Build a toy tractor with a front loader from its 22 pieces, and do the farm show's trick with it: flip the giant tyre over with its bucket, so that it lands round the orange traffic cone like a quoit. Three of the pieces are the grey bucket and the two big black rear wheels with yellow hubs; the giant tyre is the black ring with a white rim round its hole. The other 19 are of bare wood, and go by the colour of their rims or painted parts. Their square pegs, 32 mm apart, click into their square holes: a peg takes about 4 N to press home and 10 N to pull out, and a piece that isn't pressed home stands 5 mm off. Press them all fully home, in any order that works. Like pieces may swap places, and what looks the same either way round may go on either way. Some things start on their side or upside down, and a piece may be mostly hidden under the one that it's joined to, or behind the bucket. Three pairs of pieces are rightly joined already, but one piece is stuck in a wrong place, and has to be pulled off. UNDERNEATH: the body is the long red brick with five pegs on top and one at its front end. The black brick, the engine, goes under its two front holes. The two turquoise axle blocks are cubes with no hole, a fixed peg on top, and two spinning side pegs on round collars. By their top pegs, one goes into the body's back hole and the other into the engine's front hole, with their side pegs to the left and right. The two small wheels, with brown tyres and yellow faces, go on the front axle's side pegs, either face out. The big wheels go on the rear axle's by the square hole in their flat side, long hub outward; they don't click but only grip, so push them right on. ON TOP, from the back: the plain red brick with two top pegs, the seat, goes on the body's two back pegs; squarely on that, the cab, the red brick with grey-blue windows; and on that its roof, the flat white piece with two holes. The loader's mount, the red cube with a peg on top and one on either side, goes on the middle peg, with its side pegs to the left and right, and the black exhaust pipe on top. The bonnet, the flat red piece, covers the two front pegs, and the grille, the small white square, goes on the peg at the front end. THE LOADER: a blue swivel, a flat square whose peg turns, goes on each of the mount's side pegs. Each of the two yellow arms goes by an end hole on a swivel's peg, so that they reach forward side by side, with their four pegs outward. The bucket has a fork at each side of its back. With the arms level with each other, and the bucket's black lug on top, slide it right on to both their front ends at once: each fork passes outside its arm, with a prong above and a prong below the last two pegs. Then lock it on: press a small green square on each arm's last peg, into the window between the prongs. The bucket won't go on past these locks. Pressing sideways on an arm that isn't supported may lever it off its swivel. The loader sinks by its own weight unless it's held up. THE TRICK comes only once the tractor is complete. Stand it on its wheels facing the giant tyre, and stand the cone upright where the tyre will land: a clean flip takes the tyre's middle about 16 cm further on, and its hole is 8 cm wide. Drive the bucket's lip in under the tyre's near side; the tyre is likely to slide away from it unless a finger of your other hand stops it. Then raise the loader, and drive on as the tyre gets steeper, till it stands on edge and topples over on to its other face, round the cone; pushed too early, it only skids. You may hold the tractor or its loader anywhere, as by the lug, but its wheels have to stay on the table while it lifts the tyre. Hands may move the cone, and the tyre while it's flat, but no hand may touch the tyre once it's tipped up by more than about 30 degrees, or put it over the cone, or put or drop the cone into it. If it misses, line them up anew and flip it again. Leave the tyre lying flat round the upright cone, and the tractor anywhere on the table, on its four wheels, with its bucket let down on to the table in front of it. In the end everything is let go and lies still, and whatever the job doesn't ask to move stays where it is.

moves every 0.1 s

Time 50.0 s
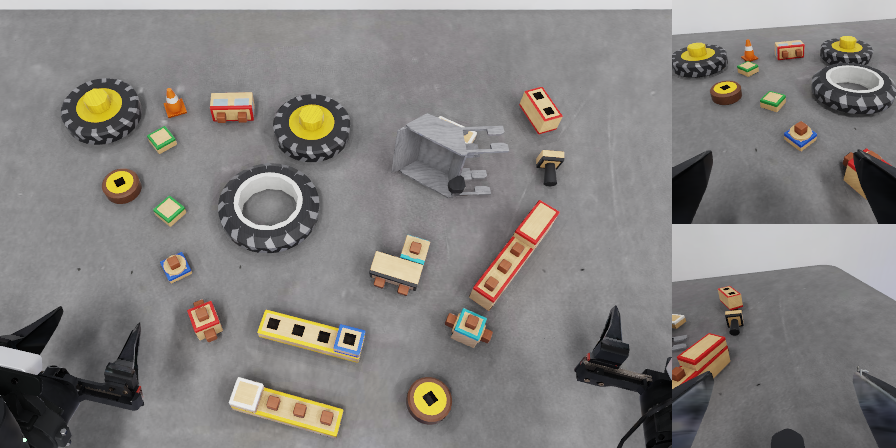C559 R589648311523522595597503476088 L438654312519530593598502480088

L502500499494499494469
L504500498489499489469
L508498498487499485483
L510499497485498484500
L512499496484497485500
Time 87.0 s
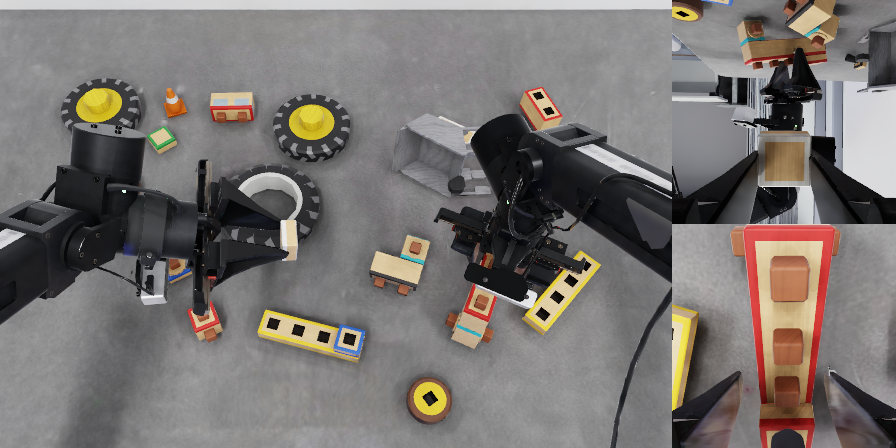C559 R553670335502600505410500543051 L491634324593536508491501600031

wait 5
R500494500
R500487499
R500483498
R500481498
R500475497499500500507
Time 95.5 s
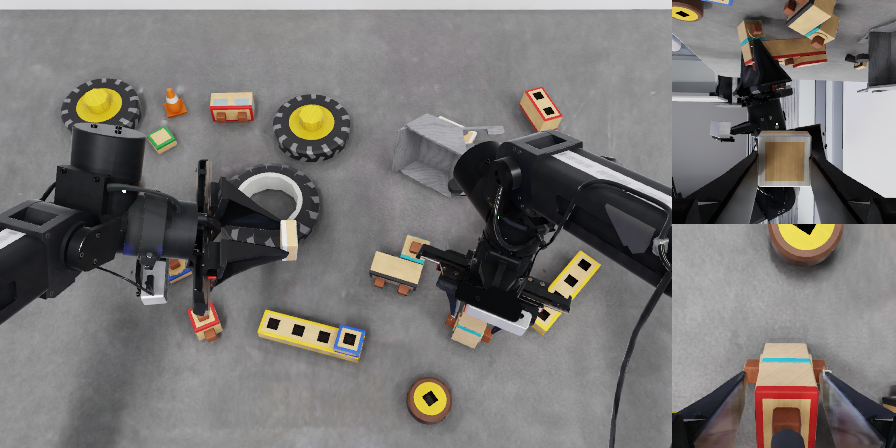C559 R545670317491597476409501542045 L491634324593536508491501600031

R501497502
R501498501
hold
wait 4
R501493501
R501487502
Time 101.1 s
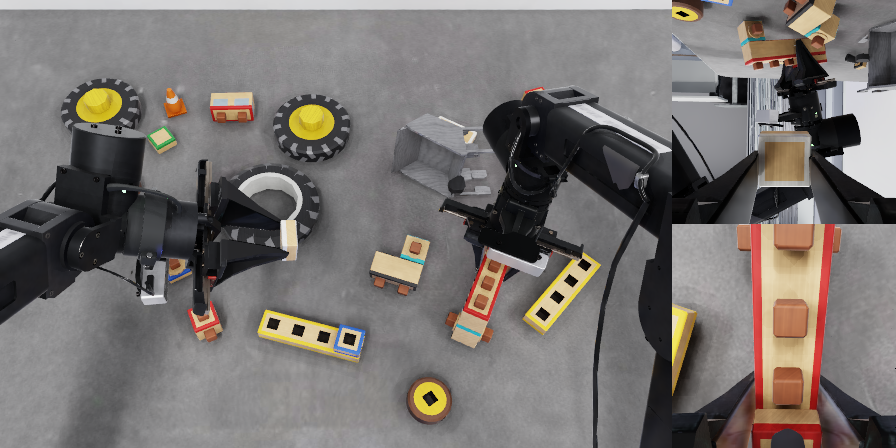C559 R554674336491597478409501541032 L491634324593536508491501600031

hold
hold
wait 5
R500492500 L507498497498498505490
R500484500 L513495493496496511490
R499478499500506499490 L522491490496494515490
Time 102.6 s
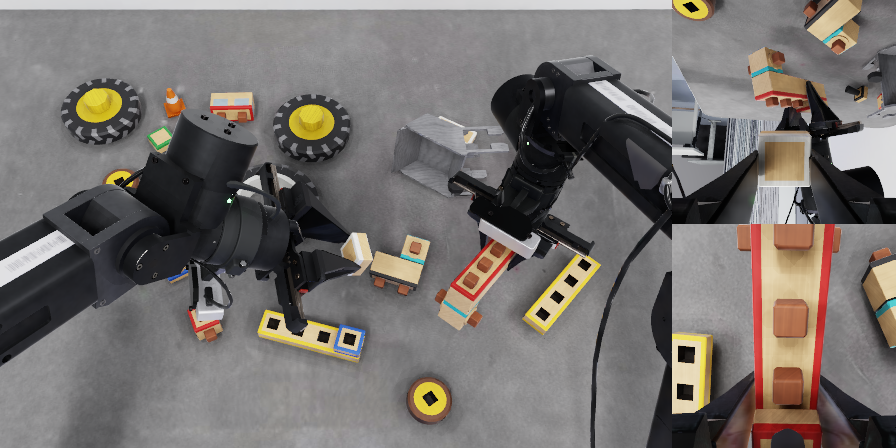C559 R553663335490597479422505562032 L509629318579560515480501598031

R497491500499518498490 L518507504500493506490
R496490499498522498490 L519506505500495504490
R496490498498522498490 L515504506501497501490
R495490499498522498490 L507502506
R495490499498523498490 L503499504
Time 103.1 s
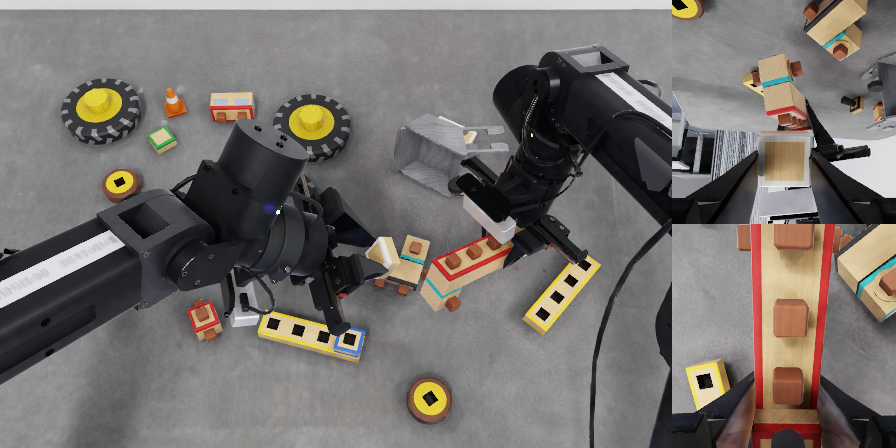C559 R551659334488597479445511583032 L515633319574564518475500597031

R495492499498523498490 L501498503
R495492499498523498490 L501498502
R494492500498523499490 L501498502
R494492500498522499490 L501499502
R494493500498522499490 L501499502
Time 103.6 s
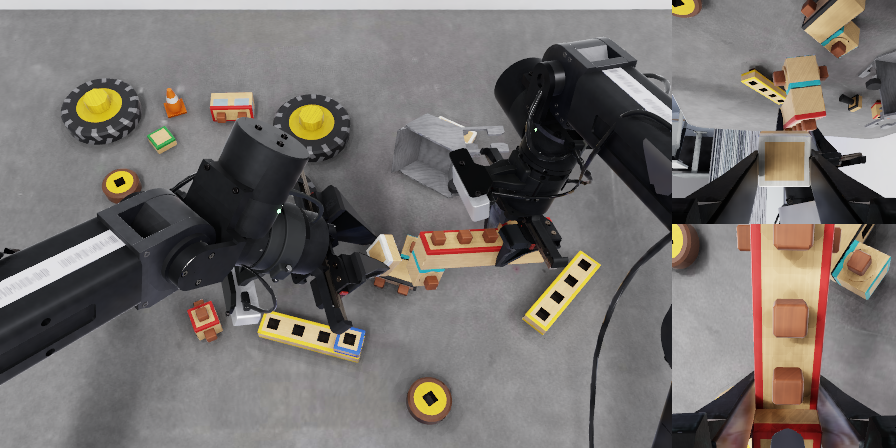C559 R549655333485597480481517597032 L516632319574564519475500597031

R494493499498522499490
R494493500498523499490
R494494500497523499490
R494494500497523499490
R493493500497522499490
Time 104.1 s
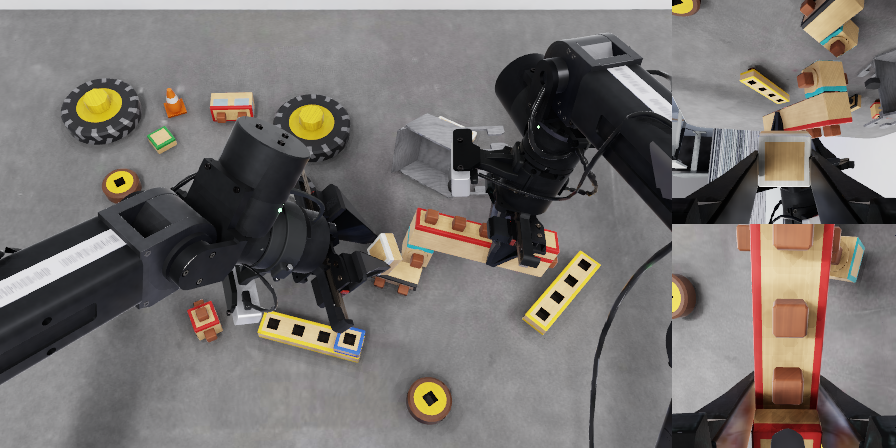C559 R548653332482596481513522597032 L516632319574564520475500597031

R493493500498522499490
R494494501498522499490
R494495501497523499490
R494496501497523499490
R494495501497522499490
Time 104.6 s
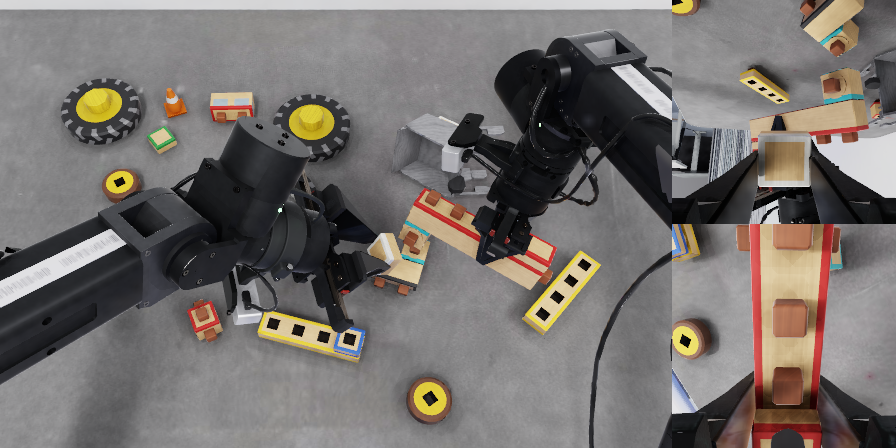C559 R545650331479596481550527583032 L516632319574564520475500597031

R494495501497522499490
R494495501497522499490
R493495502497522500490
R494496501497522500490
R494496501497522499490
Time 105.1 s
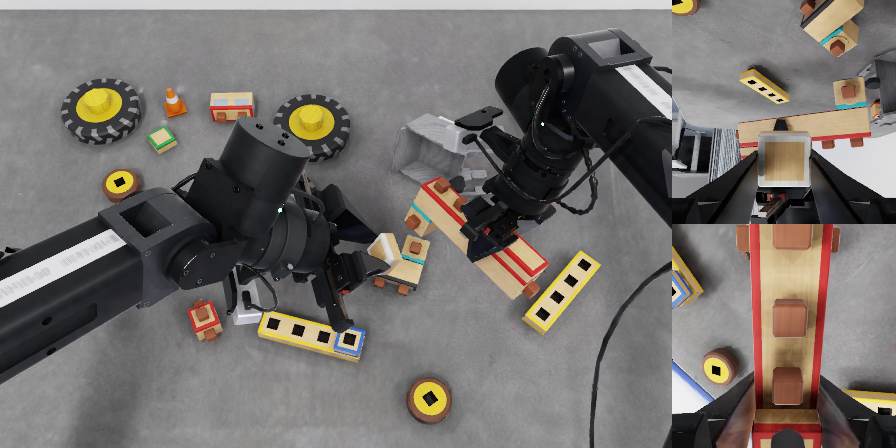C559 R544648329476595482573530561032 L516632319574564520475500597031

R494496502497522499490
R494497503497522499490
R494497503497522499490
R494497503497522499490
R494497503497522500490
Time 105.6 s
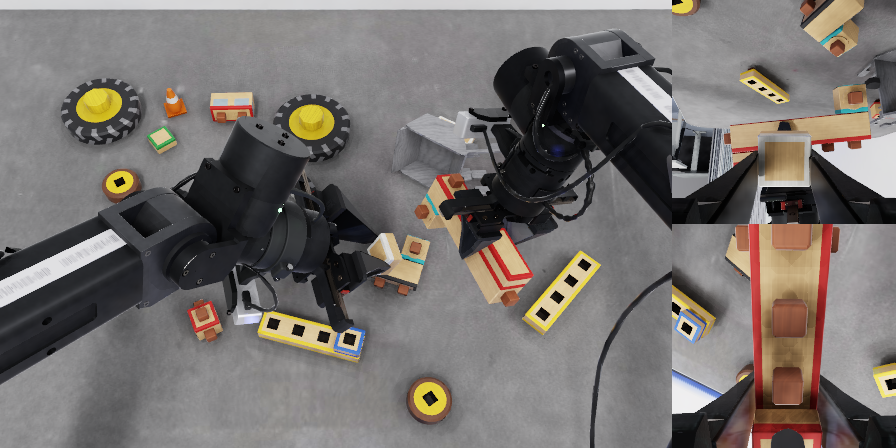C559 R541646328473595482591531527031 L516632319574564520475500597031

R495497503497522499490
R495497503497522499490
R495497503496522499490
R495498504496522499490
R495498503496521499490
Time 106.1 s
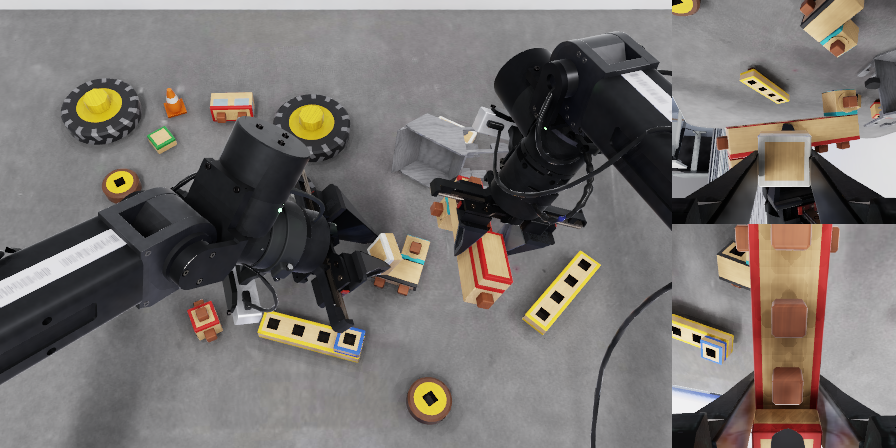C559 R539645327470594483595529491031 L516632319574564520475500597031

R495498503496521499490
R495498503496522499490
R495499504496522499490
R495499504496521499490
R495499504496521499490
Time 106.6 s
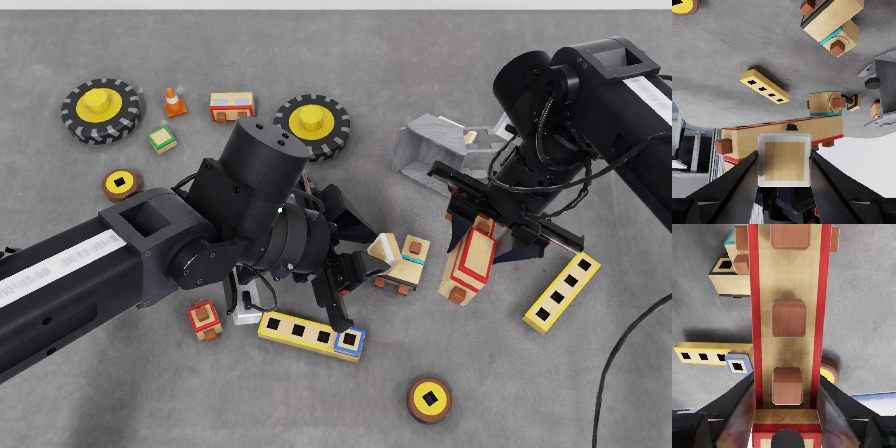C559 R537644326467593484587524457031 L516632319574564520475500597031

R496499503496521499490
R496499503495522499490
R496499504495522499490
R496499504495521499490
R496500504495521499490
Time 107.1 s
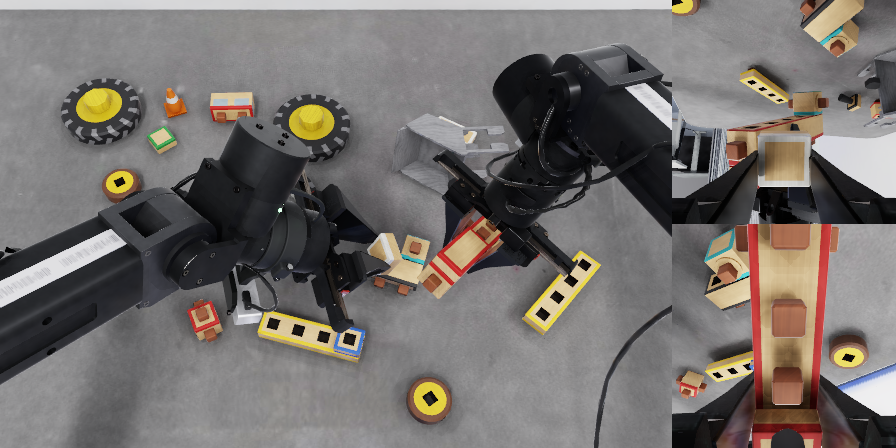C559 R536644325463592485568516428031 L516632319574564520475500597031

R497500503495521499490
R497500503494521499490
R497500504494521499490
R497502504494521499490
R497502504494521498490
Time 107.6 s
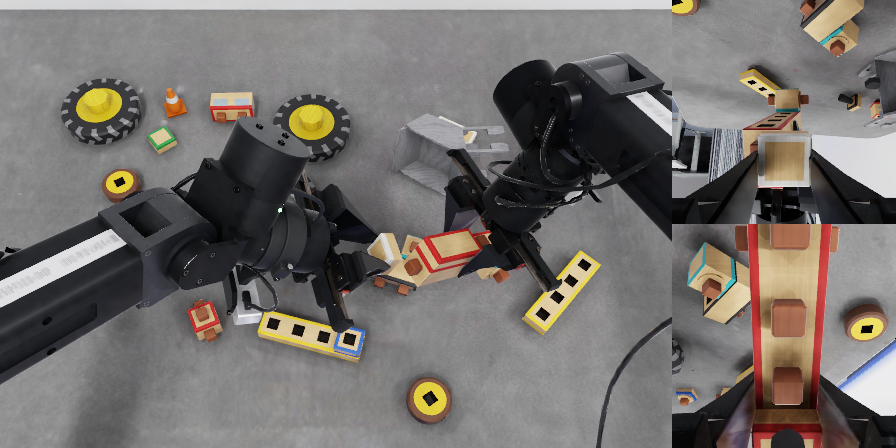C559 R534644324460591486541504409031 L516632319574564520475500597031

R497503504494521498490
R498502504497514499490
R500501505500506500490
R500500505
R500500505
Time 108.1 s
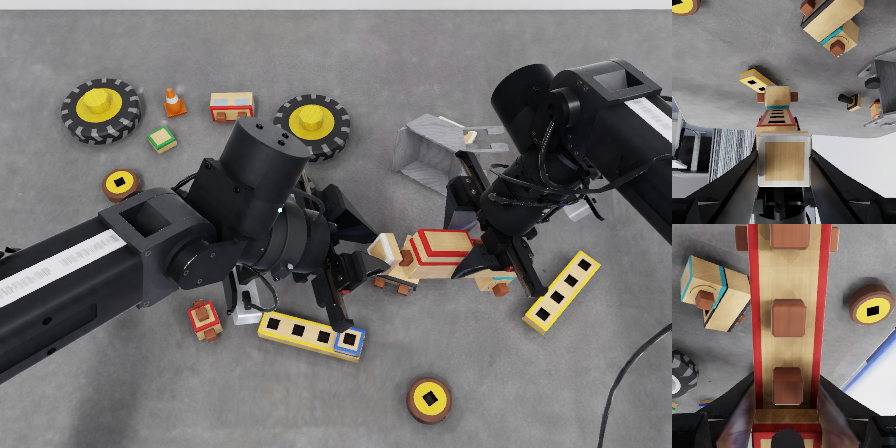C559 R533645324459590486528498404031 L516632319574564520475500597031

R501500505
R501500505
R501500504
R501500503
hold
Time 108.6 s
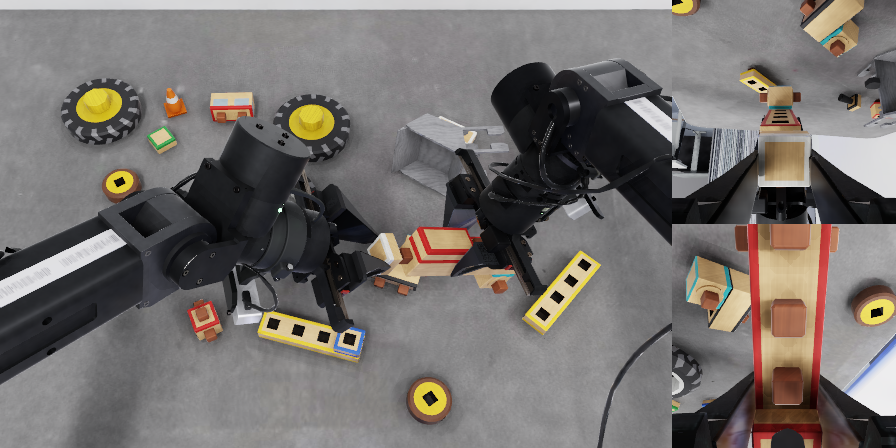C559 R533645325459590488527499404031 L516632319574564520475500597031

hold
hold
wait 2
L502501500498500501490
L505503500497500502490
L506504500497500503490
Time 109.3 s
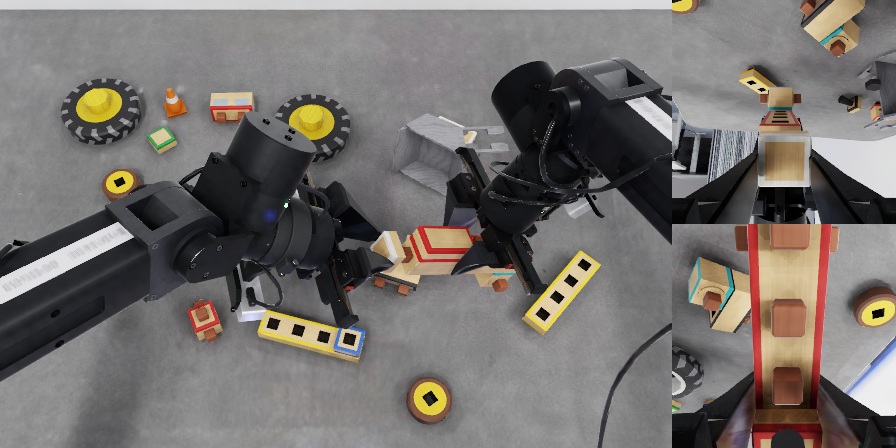C559 R534645325459590488527500404031 L517632320573565519474501597031

L504504500498500502490
L503503500
L503503500
L503502501
L502501501
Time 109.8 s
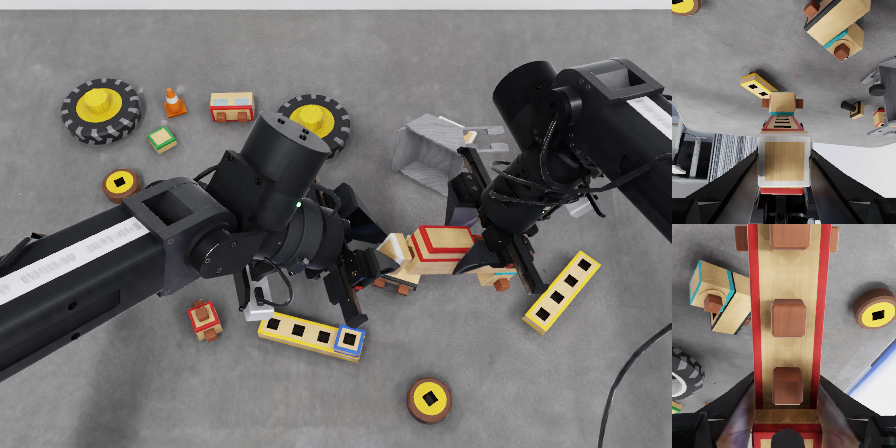C559 R534645326459591488527500404031 L518633320572567518474502597031

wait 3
L500500500
L499498499
L500497498
L501497497
L501497498
L500498499
L500500500
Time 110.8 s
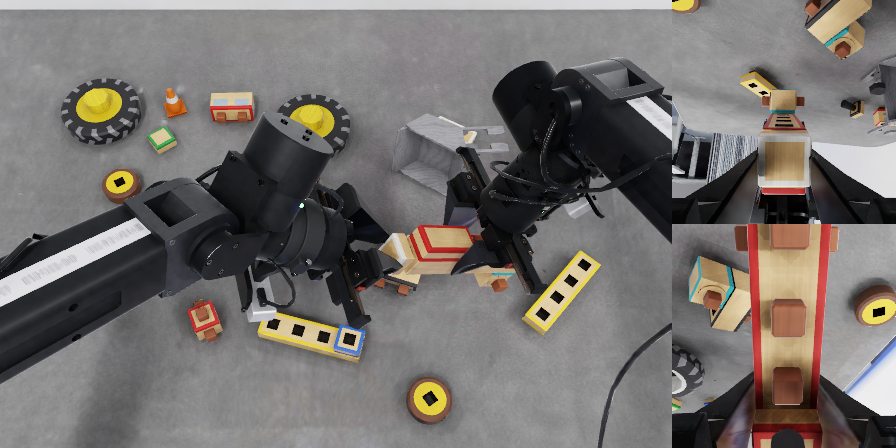C559 R533645325458590488527500404031 L519633320572567518474502597031

L500500500
hold
hold
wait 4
R497499498500500501490 L505501500501501498490
R493497497499499503490 L509503500501502496490
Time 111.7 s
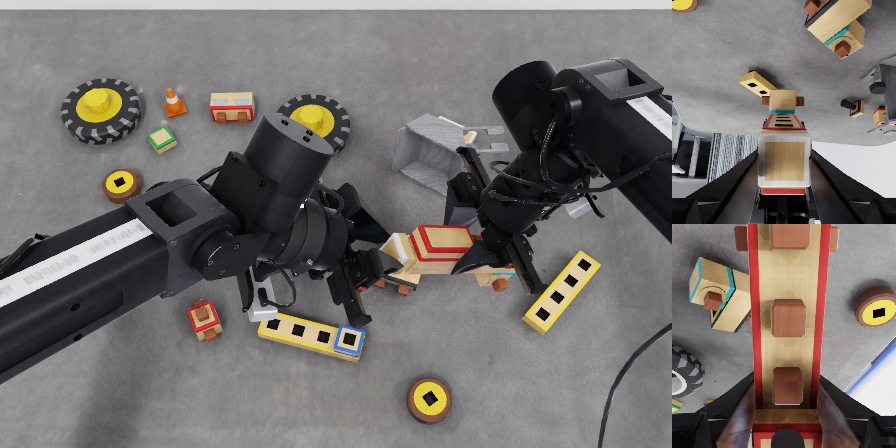C559 R534645325459590488527500404031 L519633320573566518474502597031

R490495496499499505490 L512503501502502495490
R486493495498498507490 L513502501502502494490
R485493494498498508490 L510500500502502496490
R485492494498498508490 L507499499501502497490
R484492494498498509490 L506498499501502498490
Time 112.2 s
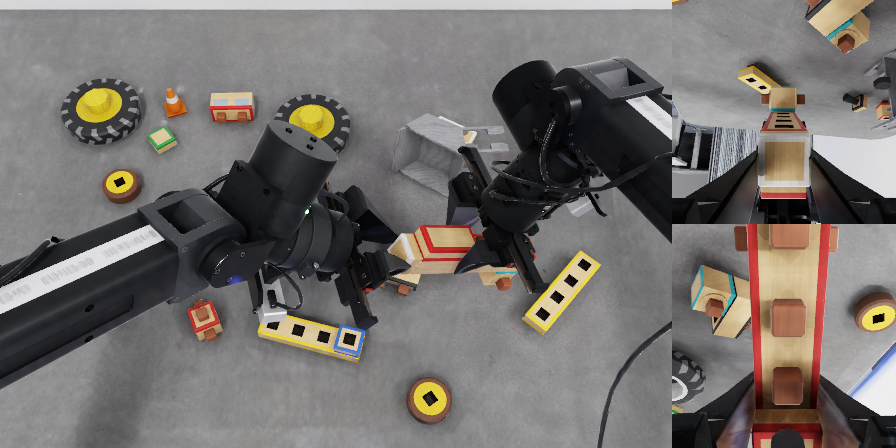C559 R534645326461591489527500404031 L521635321575563519475502597031

R487493494498499507490 L504498499
R489495495499499506490 L502497499501501498490
R491496496499499505490 L500497499
R492496496499499505490 L500497499
R494497497499499504490 L499496499500500499490
R497498498499500502490 L498496499
R498498499 L498497499
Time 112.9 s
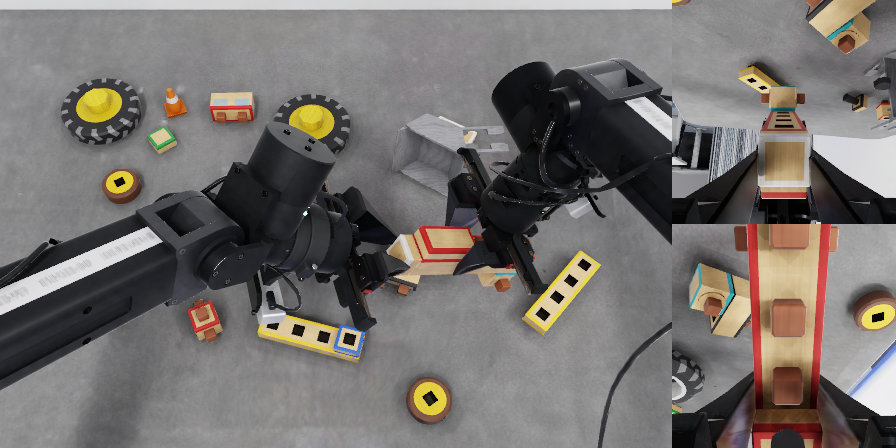C559 R534645326460591488527499404031 L521635321575563519475501597031

R498498499 L499497499
R498499499 L500497498
R498499499 L500497498
R498499499 L500497498
R498499499 L500498498
R498499499 L500498498
L500498498
hold
